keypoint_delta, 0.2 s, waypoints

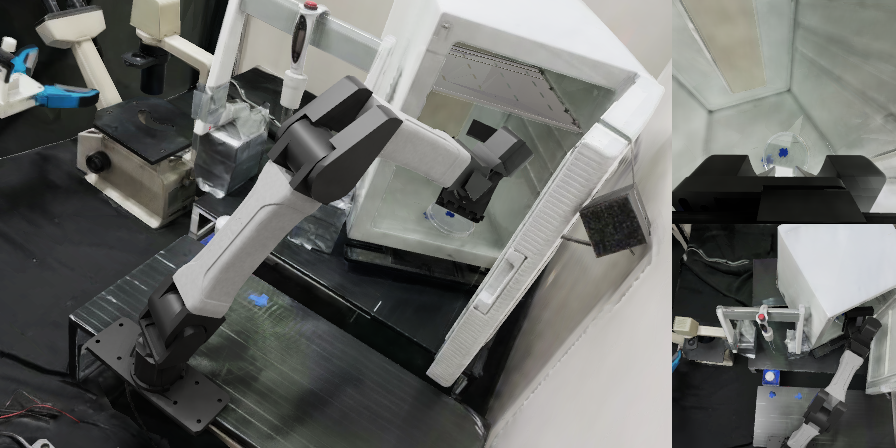R 383 550 830, 32 51 80, 93 1 -37, 29. Camera 685, 17 60 78, 96 -27 0

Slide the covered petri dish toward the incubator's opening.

R512511535496502500504502496
